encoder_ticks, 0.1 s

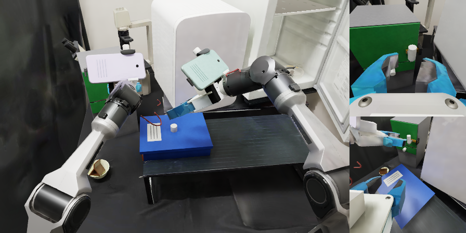R joints 13 83 -92 35 61 96, 386 -47 299, 56 58 -59, 72 -70 -1, 52. L joints -29 106 -112 45 51 89, 556 122 299, 93 5 -35, 6 -100 2, 42. Camera -219 32 744, 79 -9 -61, -12 -99 -1
2200,2990,1002,2447,2746,3138,52,1716,3251,773,2556,2625,3065,42

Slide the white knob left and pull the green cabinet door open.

2200,2990,1002,2447,2746,3138,52,1723,3330,659,2519,2660,3117,42
